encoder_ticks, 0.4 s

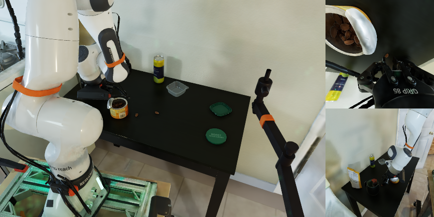R joints -5 24 12 -132 -131 176 126, 495 129 42, 43 6 -90, -14 99 0, 34. Camera -369 -355 792, 73 15 -66, 21 -98 1
1989,2326,2183,550,560,4047,3476,34

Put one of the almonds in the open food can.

1982,2328,2190,551,550,4041,3486,34
